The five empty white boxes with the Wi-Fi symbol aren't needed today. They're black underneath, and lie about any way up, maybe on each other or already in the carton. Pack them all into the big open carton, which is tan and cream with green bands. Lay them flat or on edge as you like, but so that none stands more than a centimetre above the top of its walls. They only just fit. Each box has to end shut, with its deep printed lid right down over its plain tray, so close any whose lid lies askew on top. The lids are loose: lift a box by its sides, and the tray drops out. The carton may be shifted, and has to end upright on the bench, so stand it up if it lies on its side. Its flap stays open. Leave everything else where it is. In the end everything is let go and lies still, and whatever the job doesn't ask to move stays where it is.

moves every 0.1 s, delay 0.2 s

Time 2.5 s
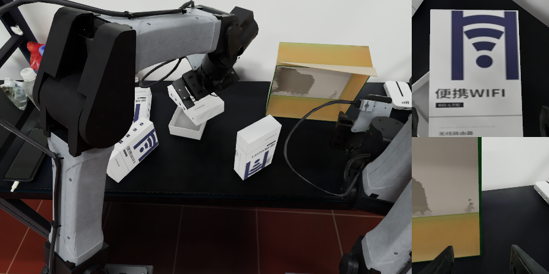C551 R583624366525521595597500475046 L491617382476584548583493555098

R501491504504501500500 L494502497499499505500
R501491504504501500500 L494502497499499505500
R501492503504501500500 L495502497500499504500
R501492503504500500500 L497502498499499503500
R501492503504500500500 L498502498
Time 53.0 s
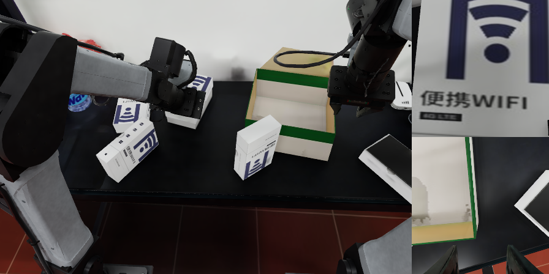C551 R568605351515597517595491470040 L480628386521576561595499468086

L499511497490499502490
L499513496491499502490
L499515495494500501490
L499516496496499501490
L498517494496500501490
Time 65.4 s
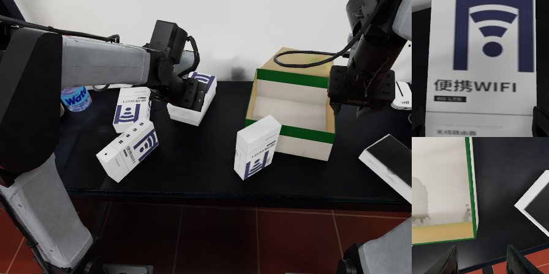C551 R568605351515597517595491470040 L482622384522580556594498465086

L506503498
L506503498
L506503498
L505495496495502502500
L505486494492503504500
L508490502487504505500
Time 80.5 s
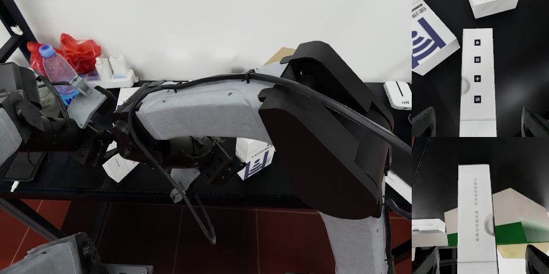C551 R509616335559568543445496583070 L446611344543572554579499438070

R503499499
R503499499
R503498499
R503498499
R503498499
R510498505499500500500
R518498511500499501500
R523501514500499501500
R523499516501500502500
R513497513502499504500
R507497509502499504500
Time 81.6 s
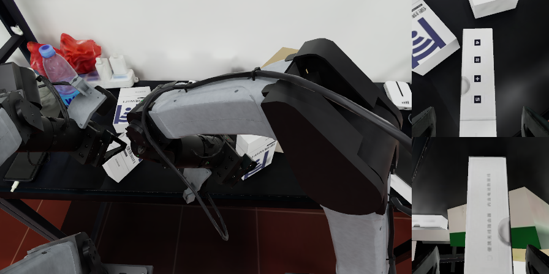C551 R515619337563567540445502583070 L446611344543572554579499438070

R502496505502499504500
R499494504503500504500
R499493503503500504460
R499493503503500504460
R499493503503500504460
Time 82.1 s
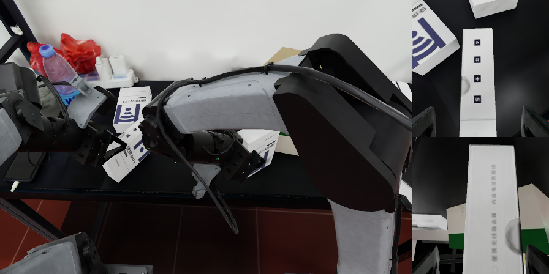C551 R519620339563567540445503583061 L446611344543572554579499438070

R499493502502500504465
R499493502502500504465
R499493502502500504465
R499493502502500504490
R499493502502500504490
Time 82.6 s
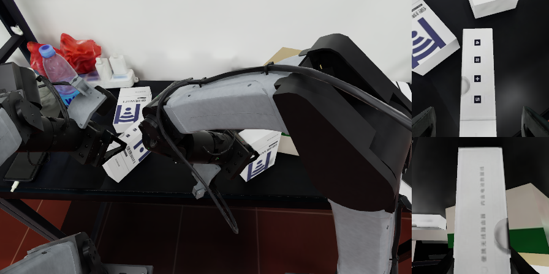C551 R519619339563567540445502583036 L446611344543572554579499438070

R503477499502502503490
R507461495501503502490
R509457492505510507490
R510459489509517513490
R518462487515525521490
R524462487519531525490
R528458492521535528490
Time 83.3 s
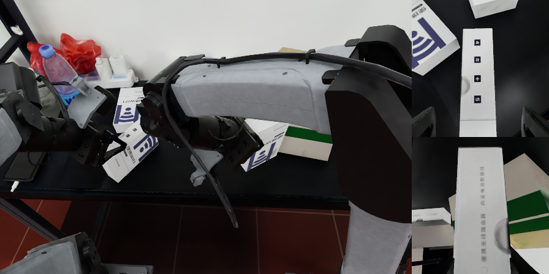C551 R520608338560569540452491587036 L446611344543572554579499438070

R530456496521536529490
R528457503521536529490
R524457509522536529490
R520460515523535530490
R518463520523534530490
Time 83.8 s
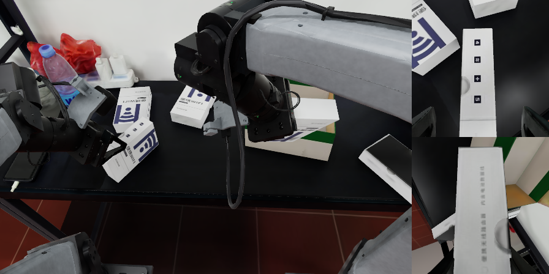C551 R532593337551577537494460591036 L446611344543572554579499438070

R516467526525534531490
R514468533527534532490
R511472541530534534490
R509475547533534535490
R507483552535534536490
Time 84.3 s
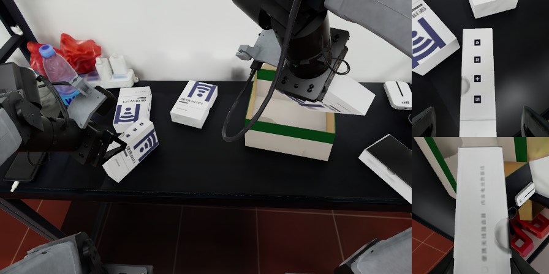C551 R545578344542582538552444565036 L446611344543572554579499438070

R505486557538534536490
R504498560539533536490
R503508562540533536490
R502521558538530534490
R501526556537528532490
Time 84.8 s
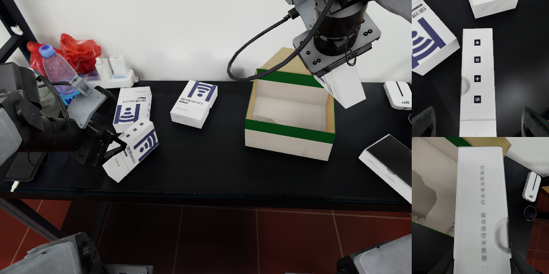C551 R554579358534581549588454515035 L446611344543572554579499438070

R500523540528521523490
R499517528520514516490
R496499523517508511490
R495490521515504508490
R495484520514503506490
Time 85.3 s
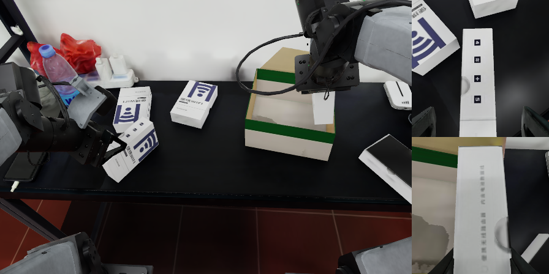C551 R558598365532578554595474481036 L446611344543572554579499438070

R495484518512502506490
R495485516511501505490
R496486515510501505490
R496486515510501505490
R496486515510501505490
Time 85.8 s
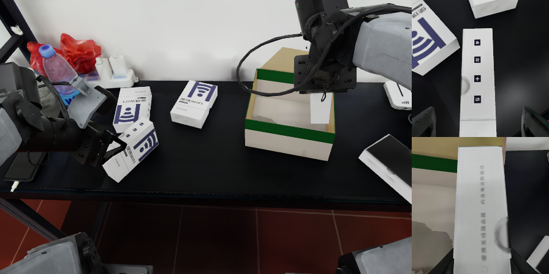C551 R557598366531577556595477478036 L446611344543572554579499438070

R495486515510501504490
R495486515510501504490
R495486515510501504490
R496486515510501504490
R496486515510501504490
R496487514509501504490
R496488512508501504490
R496488512508500503490
R496488512508500503490
R496488512508500503490
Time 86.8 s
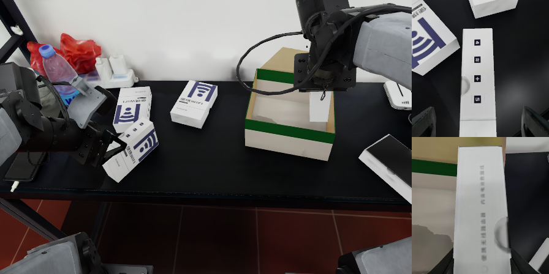C551 R557598367531576557595479477036 L446611344543572554579499438070

R496488511508500503490
R496489511508500503490
R496489511508500503490
R496489511507500503490
R497489510507500503490
R496489510507500503490
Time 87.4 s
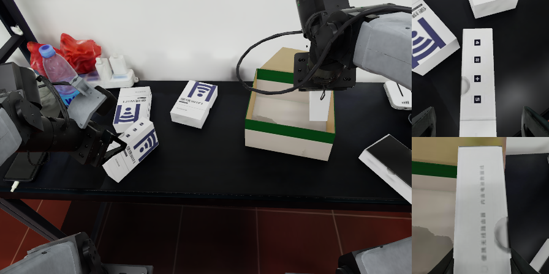C551 R557597367531576558595479477036 L446611344543572554579499438070

R496489510507500503490
R501492520513499504490 L502511507
R505495531519498505490 L503521514501499501500
R507514530517499504490 L504530515
R505528528513499502490 L501531514500497502500
R500534523510498501490 L497522511501496502500
R500538520508498500490 L496514508501497502500
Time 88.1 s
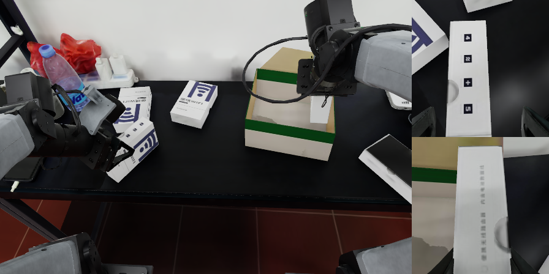C551 R560602370530573561595482475036 L448617345545573552577497437070

R502530515507498501490 L496506506501497502500
R503520514507498501490 L497503504
R506505514508498501490 L497502503499498501460
R508498513507498500490 L496502503499498501460
R508494511507499500490 L496502503499498501460
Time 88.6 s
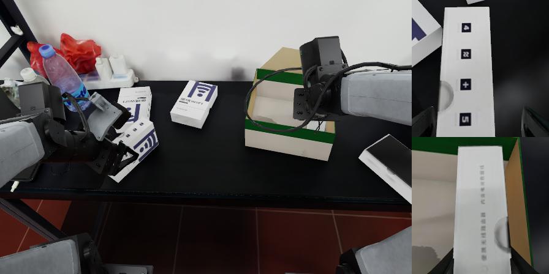C551 R562620369531574560595480476036 L449623346545573552578497438060

R506493510506499500490 L496502502499498501464
R501493510506498500490 L497488498496496501464
R500492510506499501490 L497474493493495501464
R499492510506499501514 L505461498491491502490
R499492510506499501508 L512453506492487502490
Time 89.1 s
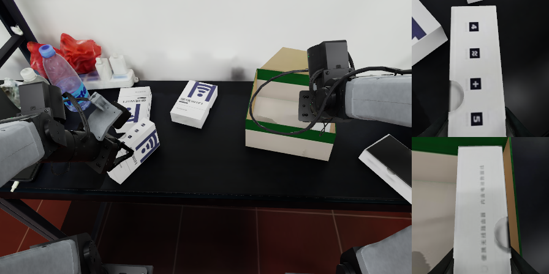C551 R565621369532573561595479476036 L449622346544574551579496438037

R498481503500497500507 L531454514492485502490
R498471495493495498500 L541458519492481502490
R514462489482490496500 L553462523493480502490
R531458486474486494500 L557465526494479502490
R545462484468482494540 L559470528497479502490
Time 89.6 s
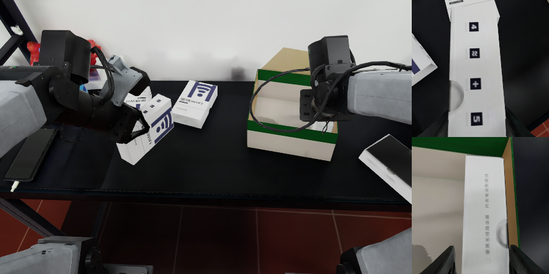C551 R566617368532575558595476479044 L464604349540578547581494442037

R546470481463477495540 L559471529499479502490
R534491479461472499537 L561474529501479501490
R525506477461469502516 L563475531502480500490
R516530470464466508509 L564479531504480499490
R514545468468464512500 L564482531505481498490
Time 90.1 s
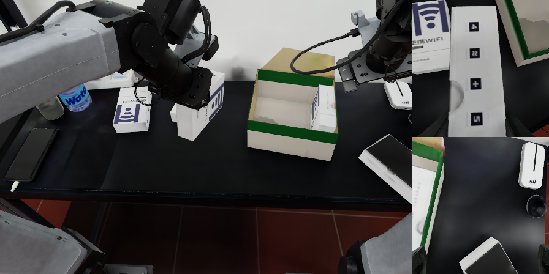C551 R586599367531588536594465503093 L495594357534582546586492450037

R516559463474467515500 L567486531507481496490
R518566463479470517500 L570487533508481494490
R514560466485479516500 L571493533510481491490
R512549475490487514500 L571498533511481488490
R504528491496492509500 L551504525509485491490
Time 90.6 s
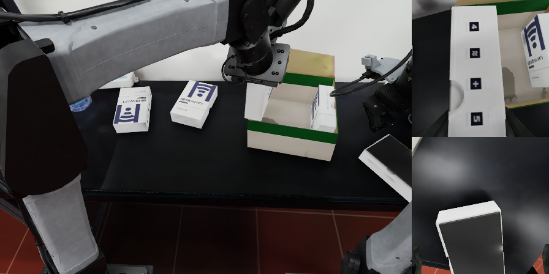C551 R597616352512599507589486542097 L527591365531579553592489462037

R499514502500494506500 L536504521508489492490
R495508506502495504500 L515497517507491495490
R495508506501497504500 L506489517507492495490
R495508505501498504500 L504486516508493496490
R495507504501499504500 L503487515507494497490
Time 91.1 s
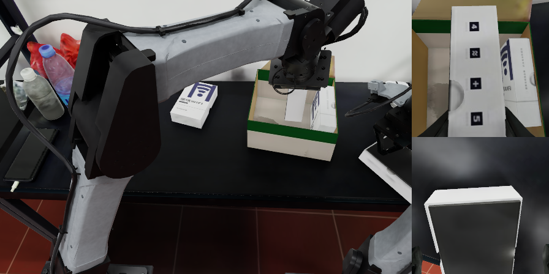C551 R601624346506600501587495549097 L544597369531576557594484470036

R495507504501499504500 L503489513507495498490
R494507504501499504500 L503490513506496498490
R494507504500499504500 L502491512506496498490
R494508504500499504500 L502491512506496498490
R495507503500499504500 L502491512506496498490
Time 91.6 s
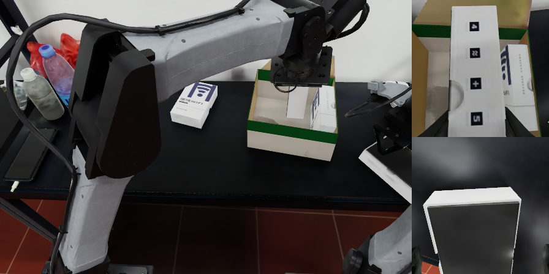C551 R601624346506600501587494550097 L545595370531575559594483471036

R495507503500499504500 L502492512506496498490
R495507503500499504500 L502492512506496498490
R495507504500499504500 L502493511505496499490
R495507503500499504500 L501494509504496499490
R495507503500499504500 L501495509504497499490
R496506503500499503500 L501496508504497500490
R496506503500499503500 L501496508504497500490
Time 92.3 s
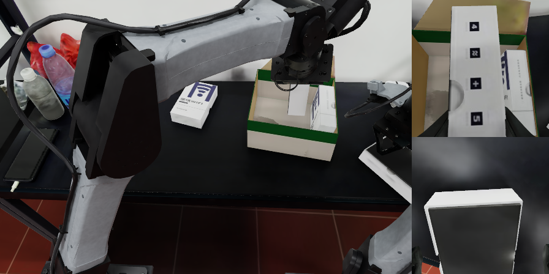C551 R601624346505600501587495550097 L545594371532573561594483472036

R496506503500499503500 L501496508504497500490
R497506503500499503500 L501496508503497499490
R497506503500499503500 L501496507503497499490
R496506503500499503500 L501496506503498499490
R496505503500499503500 L501496506503498499490
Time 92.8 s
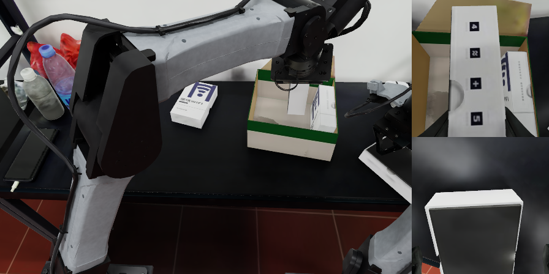C551 R601624347505600501586495550097 L545594371531573561595483472036

R496505503500499503500 L501497506503498499490
R497505503 L501497505
R497505503 L501497505
R497505503 L500498505
R497505503 L501498504
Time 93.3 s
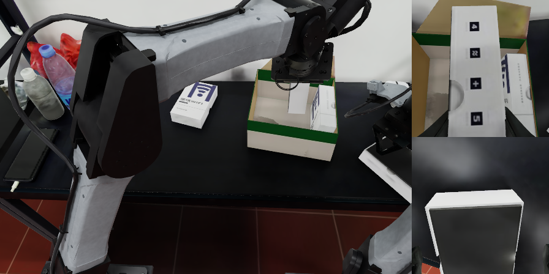C551 R601625347504600501586496550097 L545594371531572562595483473036

R496510505502499503500 L508504507503497499490
R496513507503499504500 L515510510504496497490
R497519506503499503500 L520524510504496496490
R498525505503499502500 L521535508504496496490
R498528503501499502500 L516543506502498494490
R498528502 L511548506500499492490
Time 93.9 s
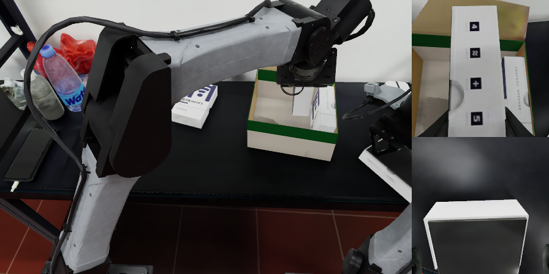C551 R600628348501600503586497551097 L549598373531571564595482474036

R499520502 L506546505499499493490
R498514500500500501500 L506542505499499493490
R499507501 L509531502500499495490
R499504501 L510525500500499497490
R499503500500500501460 L513511501500499497490
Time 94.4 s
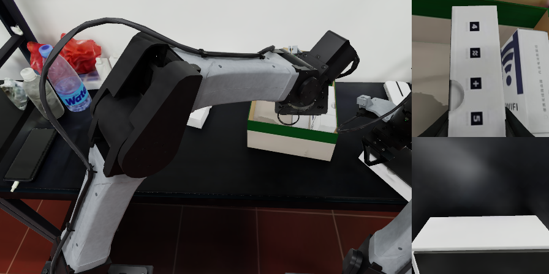C551 R599636347500600502586499552097 L551616371533571562594479475036

R498502500500500501460 L516502501501499496490
R498502500500500501460 L515498500501500497490
R498502500500500501460 L513497500501500497490
R493481499501506504460 L508498501
R489460499501513508490 L505499502
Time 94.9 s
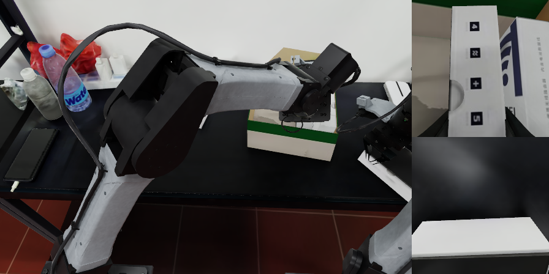C551 R599637347500600502586499552085 L554621371534571562594476475036

R485436513507525515490 L504499502501499499514
R485418527513535519490 L504499502501499499508
R483408539516541523490 L498485502499501498507
R478407543516543527490 L492471501497502498500
R475413547516541532490 L492454502496506491500
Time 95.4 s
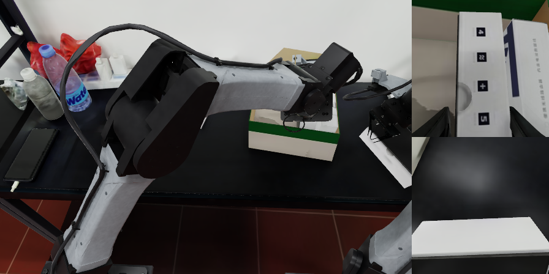C551 R597621354490599511594506533085 L555621371534570563594476475045

R474422549516540536490 L494435503496510483500
R475446545513535539490 L493413509498514473536
R478462541512531539490 L492403511498517467536
R484483525508522530490 L497410507500519465519
R490495514505514520490 L504420503502520466500
